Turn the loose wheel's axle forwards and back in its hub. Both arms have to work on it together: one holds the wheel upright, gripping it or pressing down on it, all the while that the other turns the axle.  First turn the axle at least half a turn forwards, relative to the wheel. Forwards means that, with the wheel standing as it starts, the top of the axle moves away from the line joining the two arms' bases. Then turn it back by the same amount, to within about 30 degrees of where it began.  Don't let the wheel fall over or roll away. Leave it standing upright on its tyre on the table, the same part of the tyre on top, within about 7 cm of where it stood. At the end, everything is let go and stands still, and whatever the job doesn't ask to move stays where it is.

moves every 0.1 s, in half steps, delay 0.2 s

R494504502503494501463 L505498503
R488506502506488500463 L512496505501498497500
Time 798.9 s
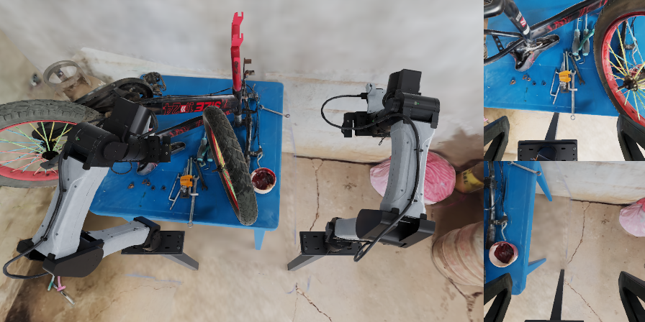C562 R590658358497589545600502501098 L439655339501588548600499499098

R470516505515472501480 L526488510503494495500
R451520505526458502500 L539482517506490492500
R428524511543436503500 L557472528509484489500
R410522521558418502500 L567470533512476486500
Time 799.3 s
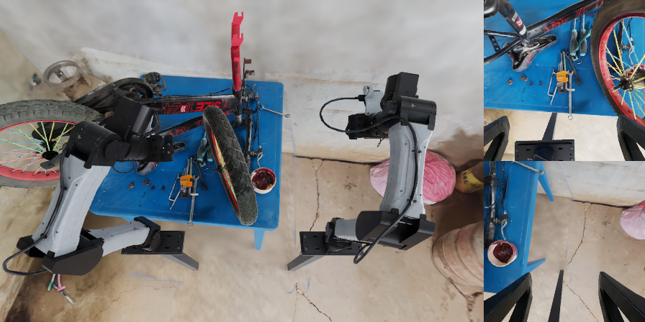C562 R589661359495589546600502506062 L442654339503588548600497499098

R398524529568406501500 L578464540516468484500
R392518535575402499500 L581462543519462481500
R390514538582400499500 L582458545523458480500
R390508536587400497500 L581458548525456479500
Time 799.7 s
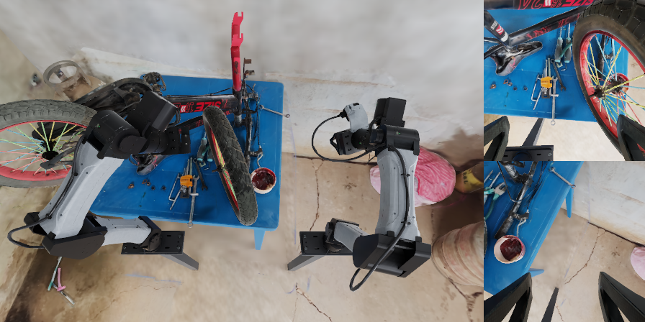C562 R577671358475578557592500540062 L455650343507585551599490503098

R390504531590402498500 L582458547527454479500
R388502526592402498500 L583460549529454480500
R390500519594404499500 L577466544530456482500
R393500514596406498500 L569468543528460483500
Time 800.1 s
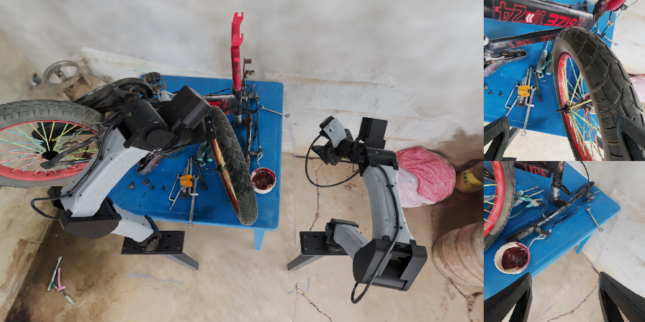C562 R563680361448558562566482573062 L471645349507580560596479516098

R395506507597408500500 L552472538527464485500
R398506502597410502500 L542474533525468488500
R399506495600414503500 L524482524521476493500
R402504490602418505500 L514486518516482497500
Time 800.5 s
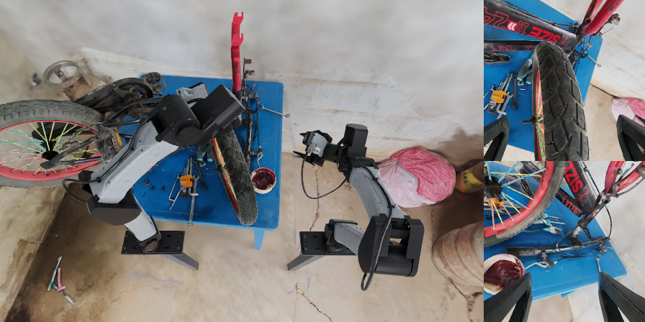C562 R548687364422537551531453582062 L484641354505572569590468528098

R405506485606420508500 L502492512511486501500
R408508481607424512500 L497492509509490501500
R413514478606426516500 L496498506506492504500
R414514475607428518500 L494500506506494506500
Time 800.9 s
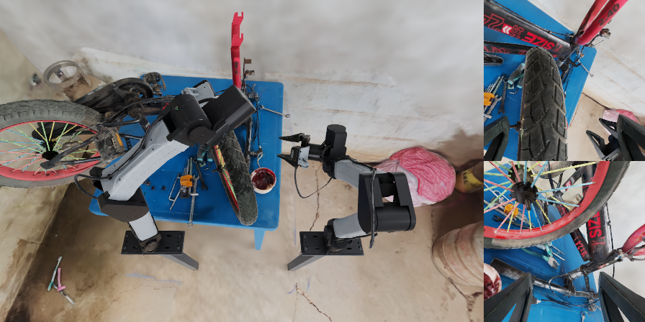C562 R533694364406520527502423564062 L488639356503568573587462532098

R424506478604436521500 L495500504504496507500
R433500482600444522500 L495502504504496507500
R450500481585456521500 L497502503502498508500
R460502481571464517500 L497504503502498506500
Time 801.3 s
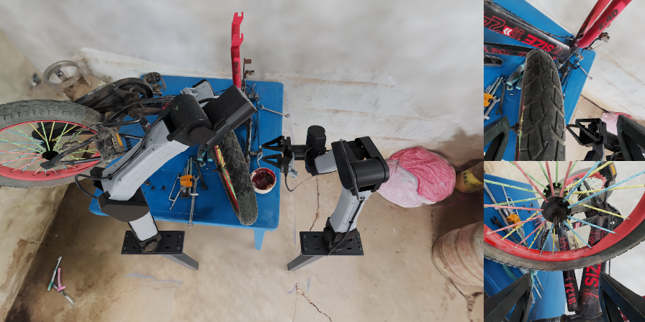C562 R519701362400507500494403525062 L488639356502567575586461533098

R474498483552474513500 L496502501
R481500487537480509500
R490502489521486506500
R495506491511490503500
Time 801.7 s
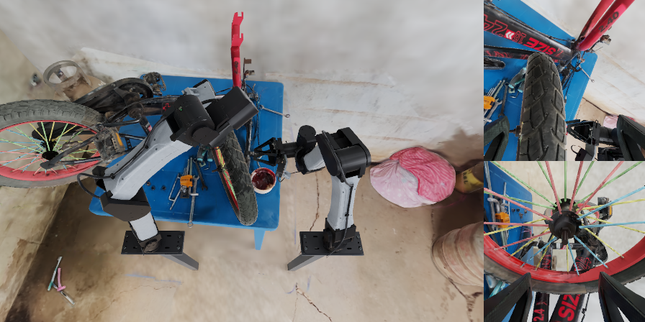C562 R513702361401501485500400492062 L488639357499566575587463533098

R498506492504494501500
R498504494
R498504494
R498504494
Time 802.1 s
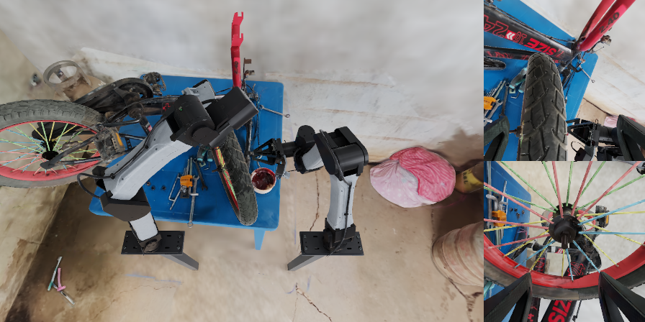C562 R512702361402501482502401485062 L487639357499566575587463533098

R496504495
R497502497
hold
hold
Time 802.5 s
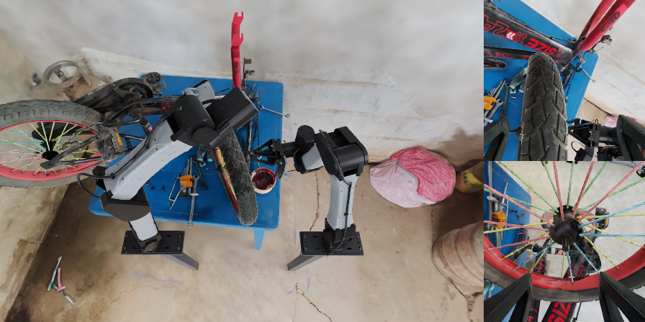C562 R512702360402501481502401485062 L487639357499566575587463534098

hold
hold
R495500497501496502500 L501508496498500501500
R488500495501494502500 L502516493496500501500
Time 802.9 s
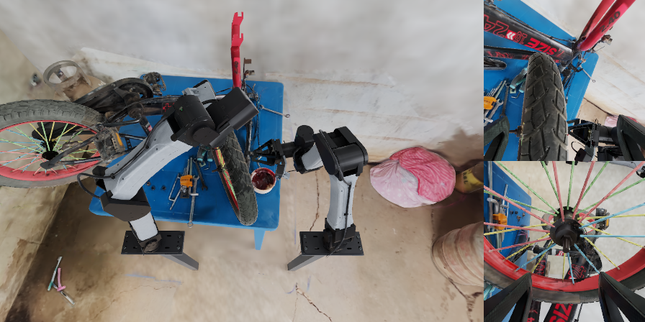C562 R512702360402501480502401486062 L487639357499566575587463534098

R472502486500488500500 L504536486492502502500
R462502479497482499500 L505550484489502504500
R457502476497480499500 L507554483488500502500
R460504479497482499500 L512552486489500499500
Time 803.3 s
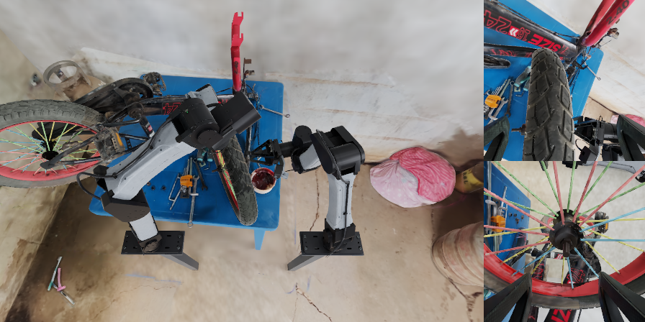C562 R509702359403501476503401484062 L487644356496568573589469534098

R469508483496486499500 L513544489491500497500
R474512485495488497500 L511536490492502494500
R482510491495492497500 L511520494493500492500
R487506494496494499500 L509510495495500491500
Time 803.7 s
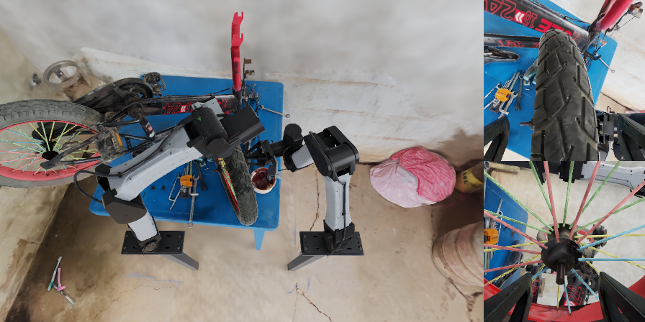C562 R502702355406501465505401484062 L488654353491572569590476536098

R495506497 L508502498497500490500
R499508498 L506500498498500492500
R500506500 L506500498498500494500
L504496499498500494500
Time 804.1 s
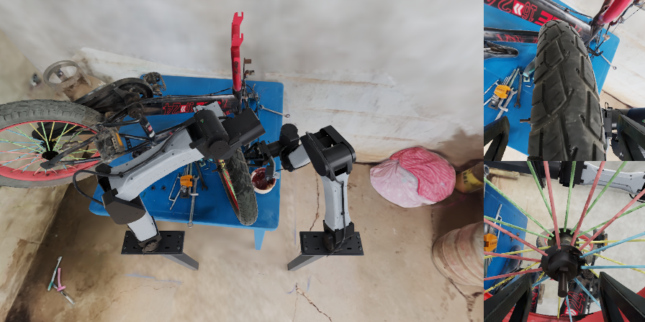C562 R500702354407500463506401485062 L488656353492573568590476536098

L504496499498500494500
L504496499498500494500
L504496499
L503494501
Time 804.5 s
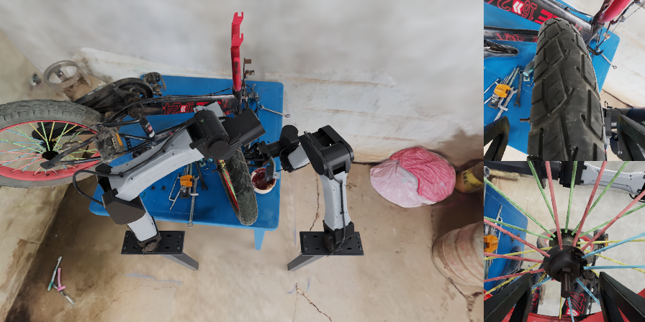C562 R500703354407500463506401485062 L488656353493574567590476537098

L503494501
L501494502
L501494502
hold
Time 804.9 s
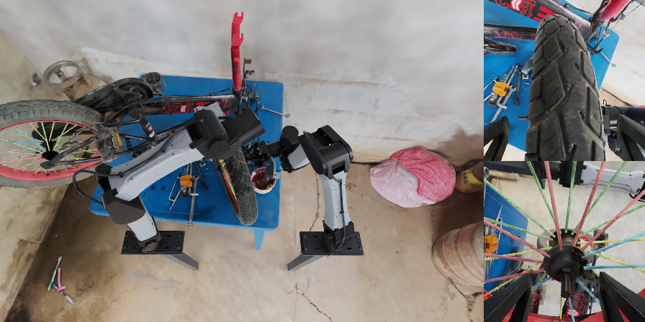C562 R500703354407500463506401486062 L489656353494574567590475537098

hold
hold
hold
hold
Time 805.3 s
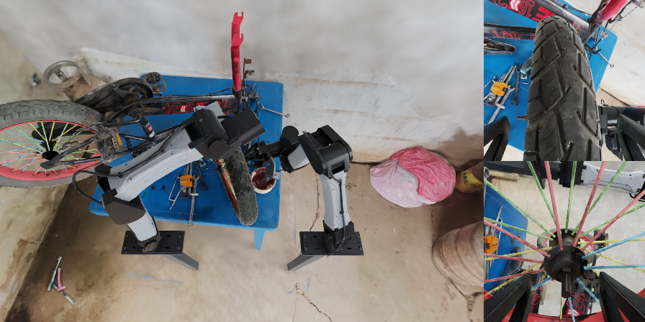C562 R500703354407500463505401486062 L489656353495574567589474536098

R500500500500500500460 L500500500500500500460
R500500500500500500460 L500500500500500500460
R500500500500500500460 L500500500500500500460
R500500500500500500477 L500500500500500500460
R500500500500500500489 L499502498501500502460
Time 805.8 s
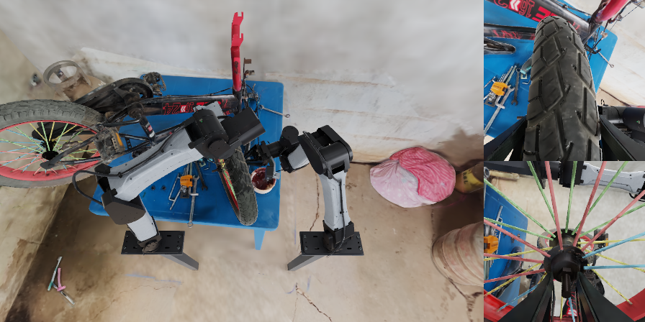C562 R500703354407500463505401486011 L489656353495574567589474536057

R500502500499500498493 L499500498501500502460
R500502500499500498493 L498502501501500502460
R499502498499500498493
hold
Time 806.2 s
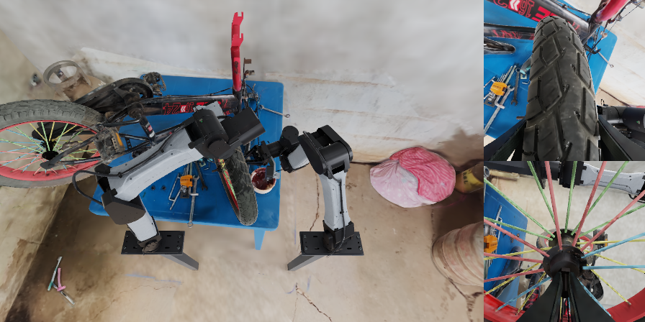C562 R500702354407500463506401485008 L489656353495574567589474536057

hold
hold
hold
R501502497486500494493
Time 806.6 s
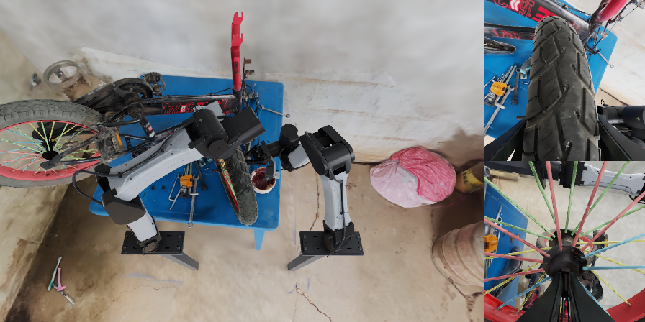C562 R500702354407500462506401485008 L489656353495574567589474537057

R501502497474500490493
R501502497435500475493
R501502497401500460493
R502502499357500441493
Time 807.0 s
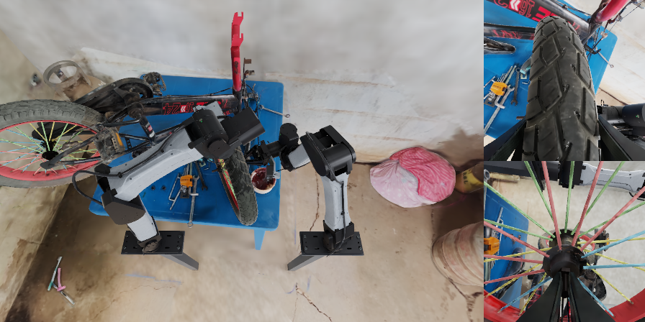C562 R500702354407501462503401491008 L489656353495574567589473537057

R502502499326500430493
R502502499304502420493
R500502500294502415493
R500502500287502413493
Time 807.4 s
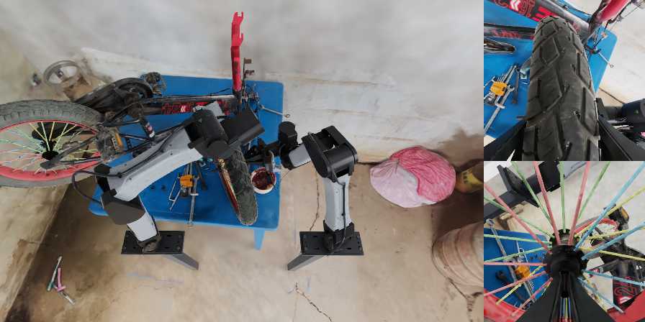C562 R500702354408501462479416549008 L489656353495574567589473537057

R500504500283502413493
R500504500280502411493
R502504499273502409493
R502504499278504410493
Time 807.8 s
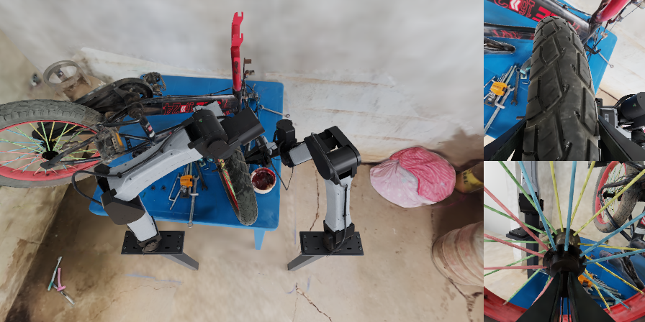C562 R500702354408501462462499592008 L489656353495574567589473537057

R502504499283504413493
R502504499302504421493
R501504497319504428493
R501504497351504441493
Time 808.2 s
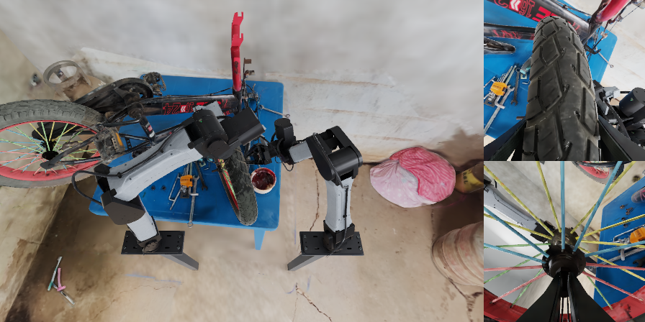C562 R500702354408501461479583552008 L489656353495574567589473537057

R502502499379504451493
R502504499413504465493
R500502500438504476492
R500502500477504493492
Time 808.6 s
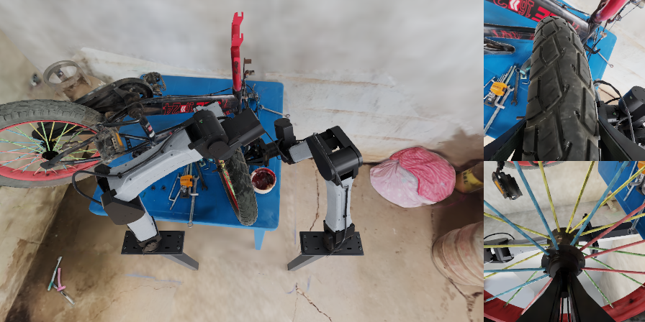C562 R500702354408501461508598484008 L489656352495574567589474536057

R500502500506504506492
R500502500557502526492
R500502500593502541492
R500502500639500558492
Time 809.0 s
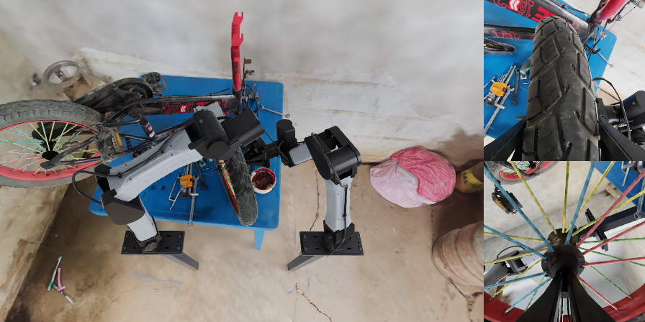C562 R500702354407501462513594470008 L489656352495574567589474536057

R500502500673500572493
R501502497697500582493
R501502497709500586493
R501502497713502587493
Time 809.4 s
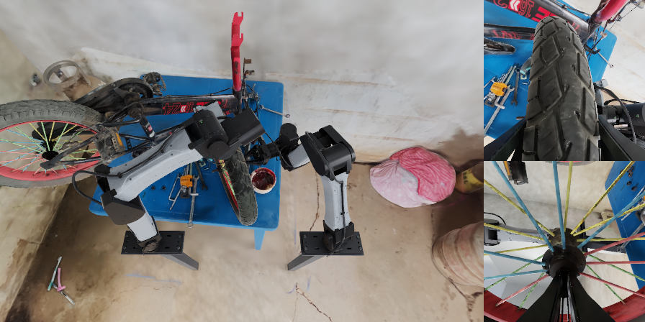C562 R500702354408500462488595527008 L489656352495574567589474536057

R501504497717502587493
R501504497722500590493
R501504497732500593493
R501504497732500593493
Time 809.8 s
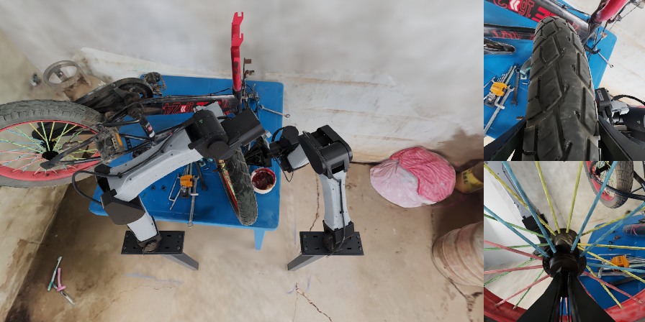C562 R500702354408500462463531588008 L489656353495574567589474536057

R502504499732500593493
R501504497718500589493
R501504497705500583493
R502504499676500571493
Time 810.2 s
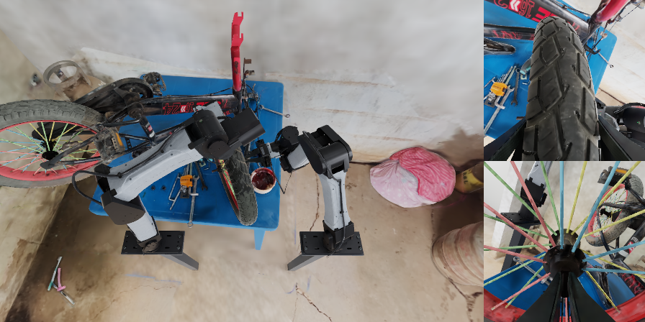C562 R500702354408500462469444576008 L489656353495574567589474536057

R502504499647500558493
R502504499608500543493
R502502499577500530493
R502502499548500518493
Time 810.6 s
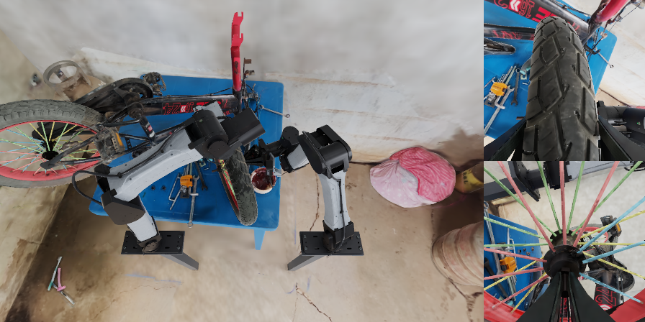C562 R500702354407500462495401513008 L489656353495574567589474536057

R502502499526500510493
R502502499514500504493
R502502499507500502493
hold
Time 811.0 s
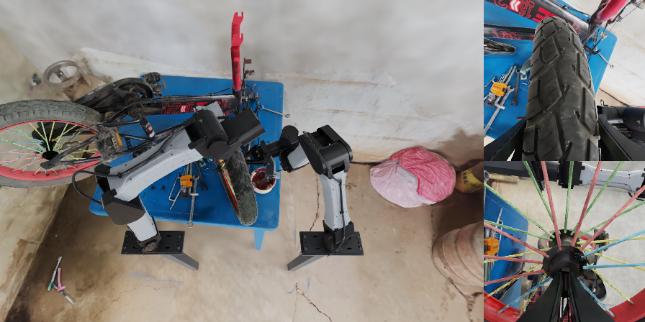C562 R500702354408500462505401487008 L489656353494574567589474536057

hold
hold
hold
hold
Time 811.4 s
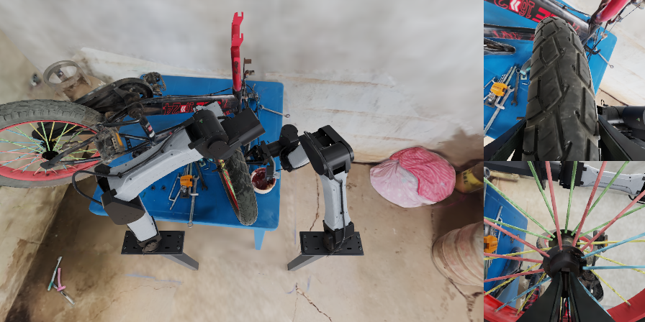C562 R500702354408500462506401485008 L489656353494574567589474536057

hold
R502502499497502499540 L500498500499500498540
R504502499497502499540 L500496500501500497540
R514498506500508500540 L499478503505500496536
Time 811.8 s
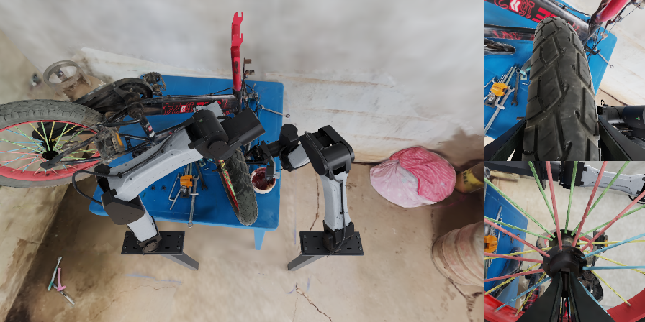C562 R500703354408500462505401486018 L489656353494574567589474536062

R523490518508516504540 L498462507508500493505
R542486526509526503540 L496430514517498486500
R560480537512536505528 L493404519522496482500
R564474542514538504510 L490398522524496482500
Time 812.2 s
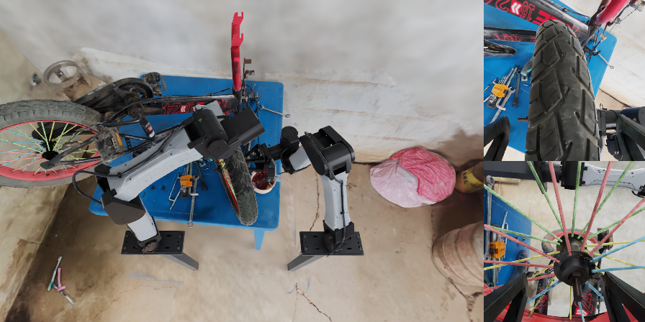C562 R502706353406501465502400492079 L489654353495573568589473536098

R558470542518536505500 L486406523522494484500
R540470533518528505500 L487432517516496491500
R529474526518522505500 L491452511513496494500
R517476520518514505500 L494472506507498496500
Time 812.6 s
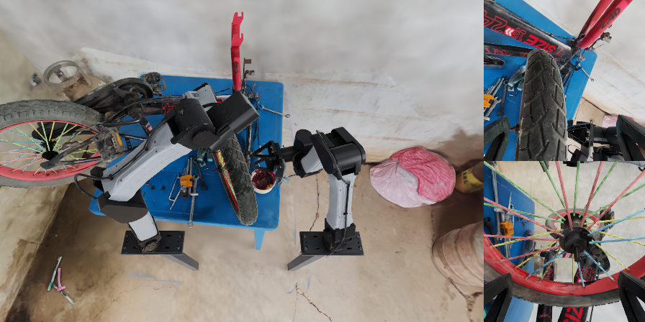C562 R512706358402502482500400493097 L488639356500565576586461533098

R509474516516508505500 L497484503
R504474513516504505500 L499488503
R504476511514504504500 L499488503
R503478510511504503500 L501488502
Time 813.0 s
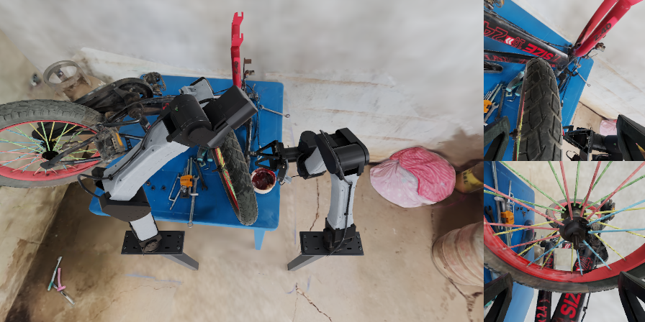C562 R515706359401502488499400491097 L487636357499563578585460533098

R503480510511504503500 L501488502503500495500
R503480510511502503500 L501490502
R502486508509502503500 L501494502
R501490504 L501496502
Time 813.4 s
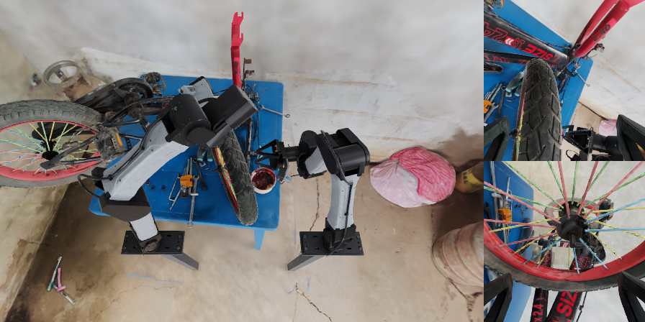C562 R515704360401501489500401488097 L487635357500562578585459533098

R499494503 L503496501
L503496501
hold
hold
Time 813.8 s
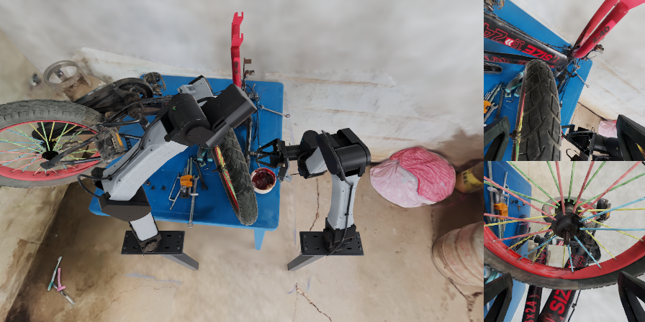C562 R515702360401500490501401484097 L487634357500562579585459533098

hold
hold
R500504500
R500504500
